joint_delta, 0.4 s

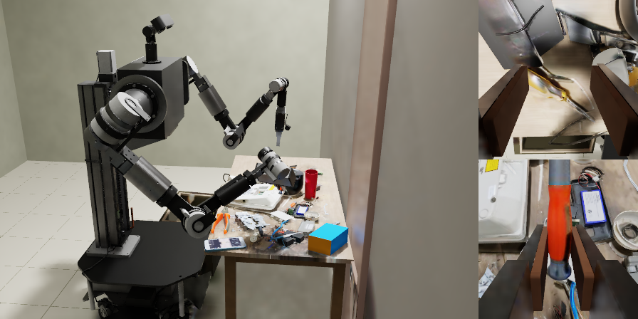R joints 135 -93 -115 -77 47 85 -38, 506 -10 151, 19 67 -72, 96 -29 -1, 13. L joints -122 -90 102 -109 -13 142 -20, 477 464 191, -5 -2 -100, 0 -100 2, 36. Camera 529 -1771 913, -10 93 -34, 99 11 0

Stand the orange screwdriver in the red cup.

R490496519499521455481495 L500500500500500500500499
